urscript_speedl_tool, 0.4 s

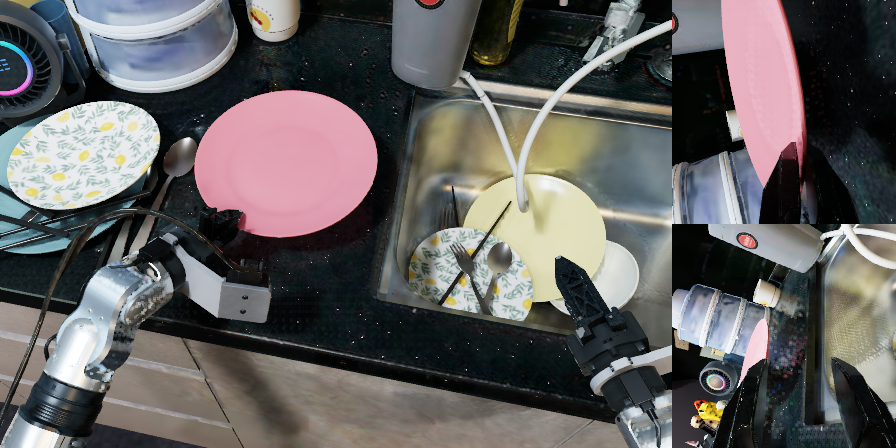R 230 506 277, -22 10 97, 46 89 1, 41. L -117 556 381, 49 38 79, -21 92 -32, 5. Camera 618, 0 83 56, 100 0 0

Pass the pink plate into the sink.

speedl(in_tool([0.000, 0.000, 0.000, 0.00, 0.00, 0.00]), a=5) # right
rq_move(117) # right
speedl(in_tool([0.196, -0.062, 0.098, 0.50, 0.34, 0.22]), a=5) # left
rq_move(255) # left
